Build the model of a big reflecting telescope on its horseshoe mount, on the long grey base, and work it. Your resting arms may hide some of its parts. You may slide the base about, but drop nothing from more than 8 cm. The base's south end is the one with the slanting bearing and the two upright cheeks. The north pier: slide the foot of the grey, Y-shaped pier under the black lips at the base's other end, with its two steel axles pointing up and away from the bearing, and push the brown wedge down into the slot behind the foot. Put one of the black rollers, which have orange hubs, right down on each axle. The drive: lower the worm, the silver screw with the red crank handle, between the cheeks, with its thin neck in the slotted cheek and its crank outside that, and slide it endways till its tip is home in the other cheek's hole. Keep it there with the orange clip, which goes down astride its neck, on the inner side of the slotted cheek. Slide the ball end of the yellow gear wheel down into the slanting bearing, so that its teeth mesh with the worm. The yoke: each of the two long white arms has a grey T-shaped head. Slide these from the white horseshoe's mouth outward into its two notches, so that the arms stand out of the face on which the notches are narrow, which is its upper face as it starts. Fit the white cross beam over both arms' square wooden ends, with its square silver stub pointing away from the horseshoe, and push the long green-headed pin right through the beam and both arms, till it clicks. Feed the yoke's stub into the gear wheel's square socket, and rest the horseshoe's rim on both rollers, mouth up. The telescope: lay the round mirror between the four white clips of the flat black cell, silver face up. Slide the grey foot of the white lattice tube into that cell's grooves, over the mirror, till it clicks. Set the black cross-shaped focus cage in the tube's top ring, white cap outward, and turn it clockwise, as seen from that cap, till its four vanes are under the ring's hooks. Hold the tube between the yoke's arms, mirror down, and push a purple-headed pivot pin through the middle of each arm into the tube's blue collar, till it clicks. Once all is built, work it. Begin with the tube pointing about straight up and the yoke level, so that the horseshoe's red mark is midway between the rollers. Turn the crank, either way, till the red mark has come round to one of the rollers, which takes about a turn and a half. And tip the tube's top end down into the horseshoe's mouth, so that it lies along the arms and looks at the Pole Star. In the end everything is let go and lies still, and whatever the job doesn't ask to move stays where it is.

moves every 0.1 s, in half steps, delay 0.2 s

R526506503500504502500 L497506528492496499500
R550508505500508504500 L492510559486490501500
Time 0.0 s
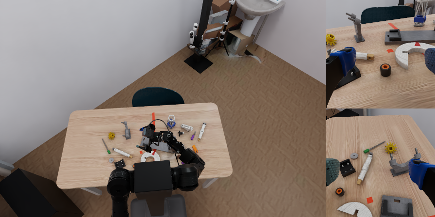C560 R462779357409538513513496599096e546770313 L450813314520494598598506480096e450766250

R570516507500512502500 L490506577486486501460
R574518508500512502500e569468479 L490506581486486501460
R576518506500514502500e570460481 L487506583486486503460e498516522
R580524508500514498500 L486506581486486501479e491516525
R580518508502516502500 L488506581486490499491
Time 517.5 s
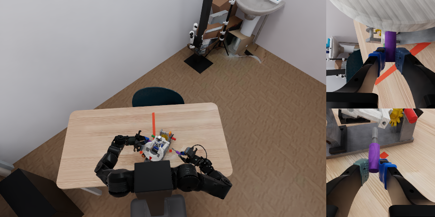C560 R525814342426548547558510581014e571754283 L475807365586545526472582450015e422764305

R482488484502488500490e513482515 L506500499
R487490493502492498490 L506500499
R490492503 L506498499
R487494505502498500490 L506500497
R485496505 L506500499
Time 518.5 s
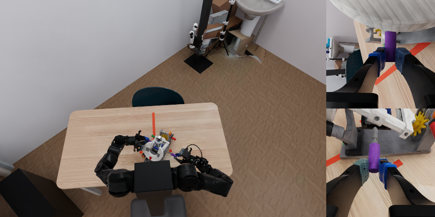C560 R517812339422549539548509587014e572752285 L475807365586545526472582450015e422764305

L506500499
R503496506 L506500499
R502496504 L506500497
R502498502 L506500497
L506500499
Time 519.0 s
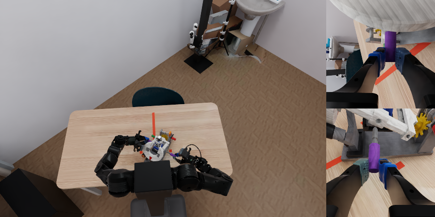C560 R516812339421548538549510587014e572752286 L475807365586545526472582450015e422764305

L506500499
L506500499
L506500499
L506500497
L506500499
L506500499
R502498504 L506498499
R501496506 L506500499
R501496506 L506500499
R501496506 L506500497
R499498506 L506500499
R495498508 L506500499
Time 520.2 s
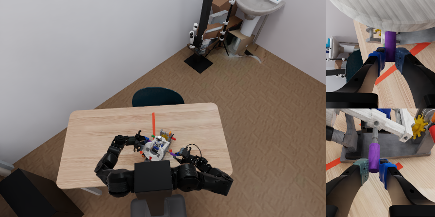C560 R516811340421548539549510587015e573752286 L475807365586545526472582450015e422764305

R495500506 L506500499
R496498504 L506500499
L506500499
L506500499
L506500499
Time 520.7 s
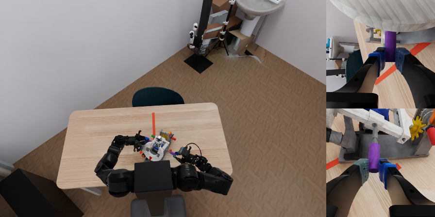C560 R516811341422548539549509587015e573752287 L475807365586545526472582450015e422764305

L506500499
L506498499
L506500499
L506500499
L506498499
L506500497
L506500499
L506500499
R498502500 L506500499
R494502501 L506500499
R490500503 L506500499
R485500507 L506498499
R489498505 L506498499
R489500505 L506500499
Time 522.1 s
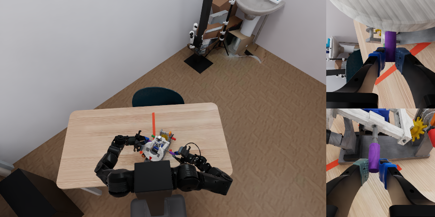C560 R515811342422549539549509587015e572753287 L475807365586545526472582450015e422764305

R489500505 L506500497
R487500509 L506500499
R487500509 L506500499
R491500505e501500512 L506498499
R498500502e503496510 L506500497
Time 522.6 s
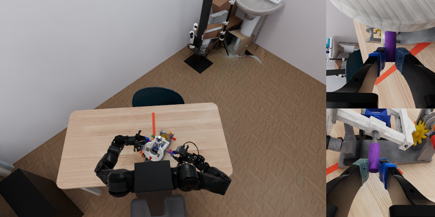C560 R512811343421548539548509587015e571755287 L475807365586545526472582450015e422764305

R502500500 L506500499
L506500499
L506500497
L506500499
L506500499
L506498499
L506500499
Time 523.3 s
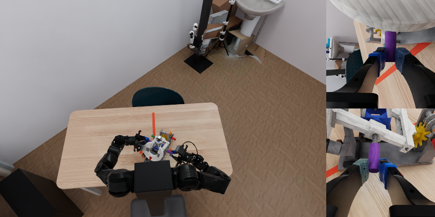C560 R511811343421548539549510587015e571755288 L475807365586545526472582450015e422764305

L506500499
L506500499
L506500497
L506498499
R496500504 L506500499
R489500505 L506500499
R487498507 L506500499
R487498509 L506500499
R487498509 L506500499
R487498509 L506500499
R487498507 L506498499
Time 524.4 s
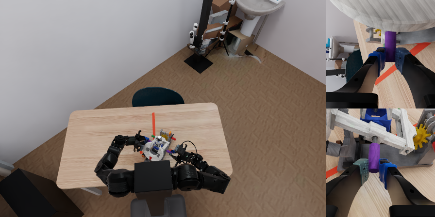C560 R510810344421548539548509587015e570756289 L475807365586545526472582450015e422764305

R487500507 L506498499
R487500507 L506498499
R487498507 L506498499
R489498505 L506498499
R494500503 L506498499
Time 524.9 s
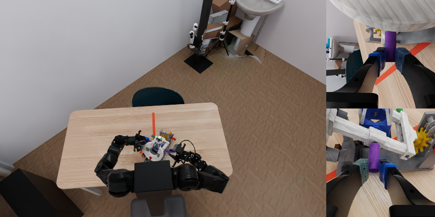C560 R507810345422548539549509587015e569757289 L475807365586545526472582450015e422764305

R496500502 L506500497
R496500502 L506498499
R496500502 L506500499
R496500502 L506498499
R496498502 L506498499
R496498502 L506500499
R496500502 L506498499
R496500502 L506498497
R496500502 L506498497
R496500502 L506498499
R496500502 L506498499
R496498502506500499490 L506498499502502496490
R496500502508500497490 L506498499507502493490
R496500502511502495490 L506498499511502491490
R498498502511502495490 L506498497511500491490
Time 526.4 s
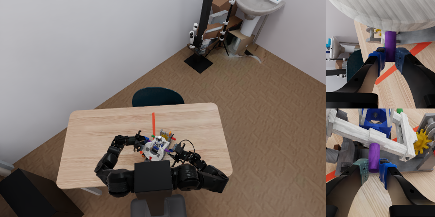C560 R507810346422549540548506587015e569758289 L475807365586543526473584452015e422764304

R498498502511502495490 L506498497509500491490
R498498502513502495490 L508498497509502491490
R498500502508502497490 L508498497505502494490
R498500500 L508498497
L506498497
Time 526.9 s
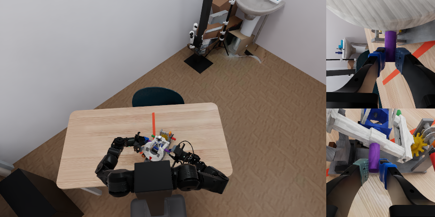C560 R507810346424548544549496587015e569758288 L474807365588536529477589460015e423765304

L508498497
L508498497
L508498497
L506498497
L508498497
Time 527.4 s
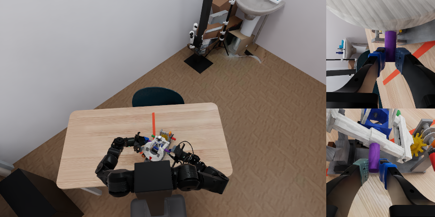C560 R507810346425548545549496587015e569758288 L474807365588536530477589460015e423765303

L508498497
L508498497
L508498497
L506498497
L506498497
R498500500500500500518 L508498497500502498518
R498500500500500500518 L508498497500502498518
R498498500500498502514 L506498497500500498515
L492500503
L489502505
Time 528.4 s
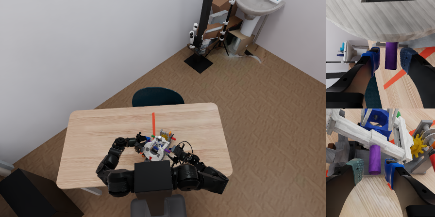C560 R506810346425548545549496587031e569758288 L477806364590535527478589460031e424765304

L487502507
L487502507
L487500507
L487500507
L487500507
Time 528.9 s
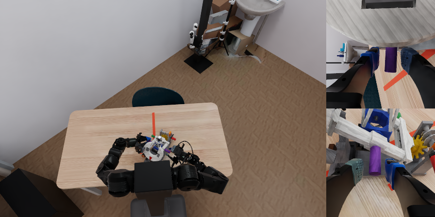C560 R506810346424547545549496587031e569757288 L477806364590534527478589460031e423765303

L487502507
R513494491 L470494501
R526484485 L450486495
R541482490502500496500 L442472500491486505500
R550482501505500492500 L441464508481474508500
R551494529507498489505 L451458507481470506500
R547504549512496485505 L456462501483472506500
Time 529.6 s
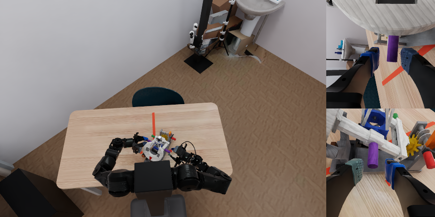C560 R513807345424547546549494587031e572754288 L471801363588537531481586452031e419763299

R540506556513498487500 L464472498485478507500
R524508565515498489500 L470466495483476506500
R511516571515498489500 L475458491477472506500
R500510556511500495500 L481468492486480503500
R498506544508502499500 L489468489484482502508
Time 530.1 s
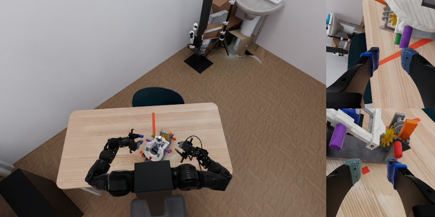C560 R522810357429552547544480588036e571754292 L466792362579545542492575435031e413760293

R500512538 L495464485472476501508
R501512526 L513448487472476497505e476470500
R497502514 L519454488470480497500e466452519
R496498502 L521462492466486501500
R496500498e505492507 L522458504468486501500
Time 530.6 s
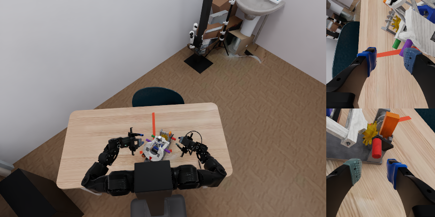C560 R522811365430551550545476586036e567759297 L470784357574553542507556417039e411757291

Re505490509 L527462509468490501500
L529466511470490501500
R502496504 L529470511470490501500
R500498502 L529474511468488503500e508474557
L529480509467488505500e510470559
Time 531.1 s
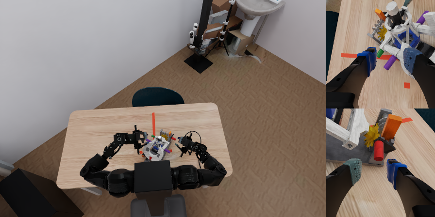C560 R522812365429551549544477587036e568759298 L478777356571564530516526405039e410751301

L523482508471490509500
L513484509483492504500
L513488509487496505500
L509496509485496507500
L513494509485498505500
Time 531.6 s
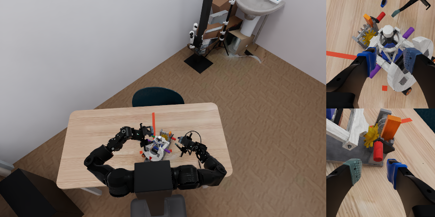C560 R521812365429550549544477587036e568759298 L485775356567572517523502403039e413749312

L511492509488496503500
L505494509494496503500
Re505492507 L503494508494500503500
Re505492507 L503496510491500505500
L507494513491500505500
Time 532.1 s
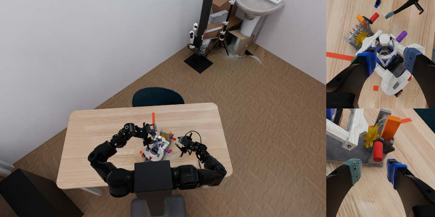C560 R521812365429550550545477587036e568758298 L489775355566575509523492403039e417748317

L503494510
L497496510
L491498509
L491498509
L491498509
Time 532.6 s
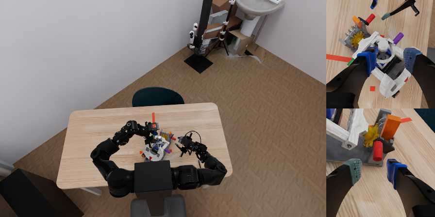C560 R522812365429551549544477587036e568757299 L491774356565576505521488403039e420748320

L491498507
L491500507
L491498507
L489498509
L489498507
L491498507
L491498509
L489498509
L489498507
L497512508
L505524511
L509528509
L509528507
L505522507
L503518506
L494510499
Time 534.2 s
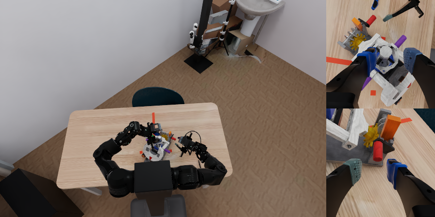C560 R522812365429551549544477587036e568757299 L494779357565576505522488403039e422750320

L487504493
L484502496
L482502498
L482500496
L480500496
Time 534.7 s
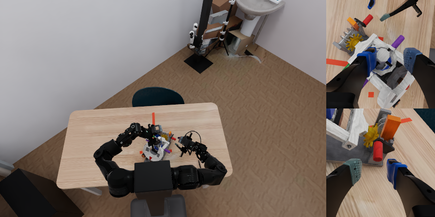C560 R522812365429551549544477587036e568757299 L494780355565576504521488403039e422751319

L480500496
L480500496
L484500498e491506487
L486500503e495506489
L487500505
